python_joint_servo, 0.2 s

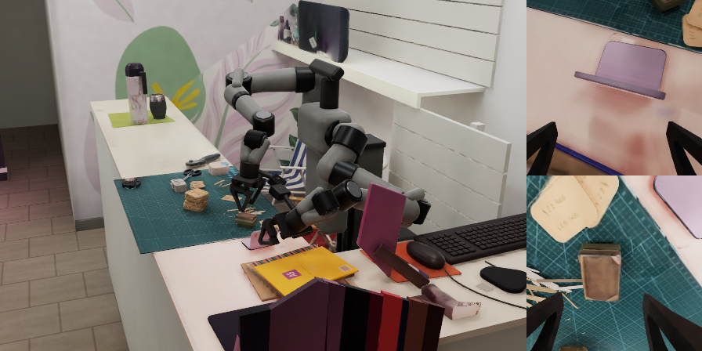R joints -90 7 -78 -110 1 48 -77, 316 157 74, 8 -4 -100, 68 73 2, 63. L joints 48 60 83 -129 38 20 -93, 305 359 59, 35 -64 -69, -92 -39 -10, 89. Camera 819 1704 757, -32 -88 -34, -94 34 0
right.servo_j([-1.568, 0.122, -1.354, -1.916, 0.022, 0.834, -1.336])
right.gripper.move(0.063)
left.servo_j([0.846, 1.056, 1.446, -2.250, 0.667, 0.354, -1.616])
left.gripper.move(0.089)

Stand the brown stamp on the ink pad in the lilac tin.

right.servo_j([-1.610, 0.101, -1.376, -1.902, 0.009, 0.836, -1.366])
right.gripper.move(0.065)
left.servo_j([0.847, 1.037, 1.459, -2.251, 0.665, 0.362, -1.601])
left.gripper.move(0.090)
